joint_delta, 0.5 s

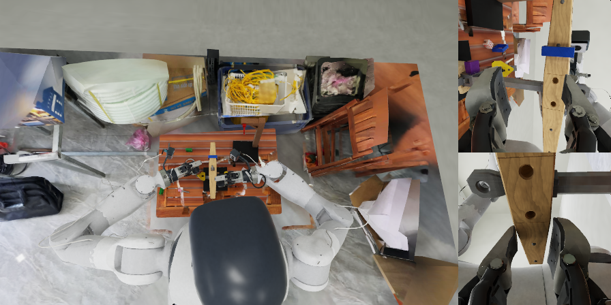R joints -58 -49 22 -92 46 -13 51, 294 60 229, -16 99 0, 0 0 -100, 31. L joints 84 -23 -41 -109 -40 -17 -18, 363 147 219, 49 -83 -26, 4 -28 96, 55. Camera 73 3 1325, 30 1 -95, 4 -100 0

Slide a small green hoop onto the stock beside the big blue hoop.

R500500500500500500500482 L404511500505579700428501
